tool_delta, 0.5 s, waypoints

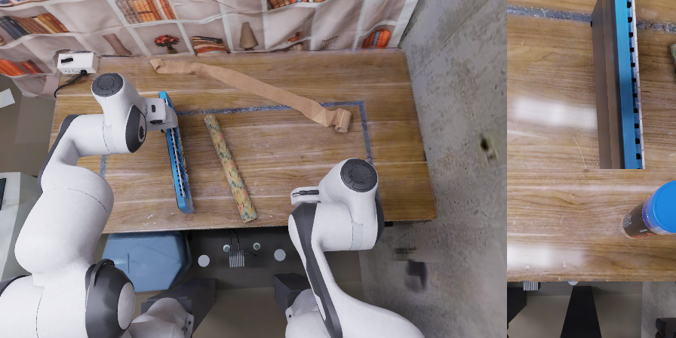R 206 843 145, 1 100 0, 100 -1 4, 78. L -316 893 365, 0 100 1, 99 0 17, 78. Camera 1152, 1 96 27, 100 -1 0

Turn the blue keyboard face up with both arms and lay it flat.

L651524545503498493500
